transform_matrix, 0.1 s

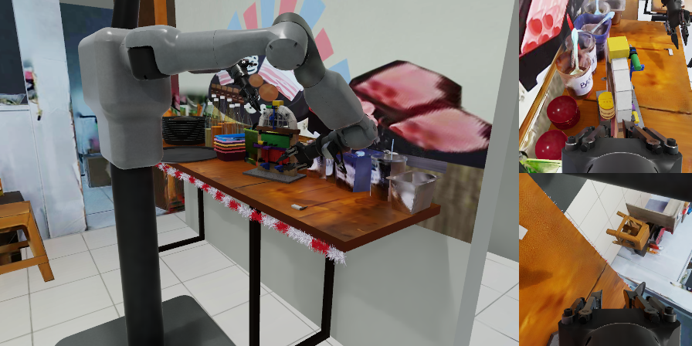R 431 -219 128, -24 85 -46, -52 29 80, 34. L 621 184 287, 9 -65 -76, -99 -14 0, 19. Camera -308 -1114 399, 57 78 -25, 81 -58 1
right matrix: -0.819 -0.520 -0.244 0.431 -0.437 0.287 0.853 -0.219 -0.373 0.805 -0.462 0.128; gripper: 0.034
left matrix: 0.106 -0.991 0.086 0.621 -0.751 -0.137 -0.646 0.184 0.652 0.004 -0.758 0.287; gripper: 0.019

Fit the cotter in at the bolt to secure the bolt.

right matrix: -0.697 -0.651 -0.301 0.429 -0.609 0.316 0.728 -0.227 -0.379 0.690 -0.616 0.125
left matrix: 0.107 -0.990 0.087 0.621 -0.757 -0.138 -0.639 0.187 0.645 0.002 -0.764 0.287
